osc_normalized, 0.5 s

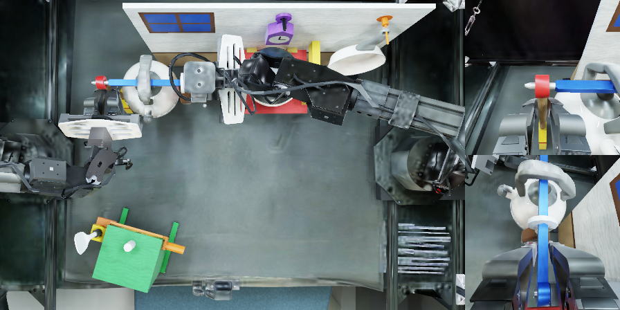R 157 52 198, 13 67 -73, 98 2 19, 13. L 157 241 162, 87 1 -50, 1 -100 0, 11. Camera 1 2 868, 2 -2 -100, 1 -100 2

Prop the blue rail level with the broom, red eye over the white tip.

[0.000, -0.005, 0.011, 0.026, 0.001, -0.009, 1.00, 0.001, -0.004, -0.001, 0.000, 0.000, 0.000, 1.00]
